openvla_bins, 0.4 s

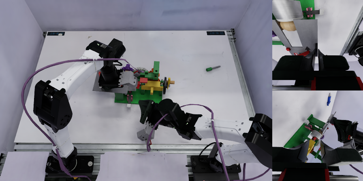R 28 66 907, -75 -10 65, -53 -50 -69, 39. L -125 -9 929, 14 52 84, -11 85 -51, 8. Camera 955, -2 -48 -88

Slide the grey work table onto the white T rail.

128 128 128 128 128 128 121 130 129 131 129 128 128 0
